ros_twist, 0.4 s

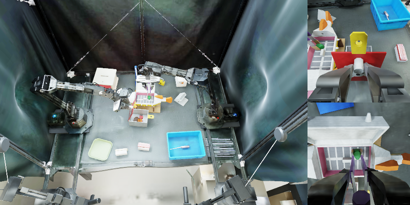R 145 -32 174, -2 -6 -100, -10 -99 6, 23. L 3 94 183, -9 -72 -69, -99 13 0, 18. Camera -690 -14 1340, 53 -3 -85, -4 -100 1

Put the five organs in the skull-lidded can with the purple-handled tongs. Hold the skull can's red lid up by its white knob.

right_twist: {linear: {x: -0.024, y: -0.016, z: 0.111}, angular: {x: 0.20, y: -0.02, z: 0.01}}
right_gripper: {position: 0.012}
left_twist: {linear: {x: 0.000, y: 0.000, z: 0.000}, angular: {x: 0.00, y: 0.00, z: 0.00}}
left_gripper: {position: 0.014}
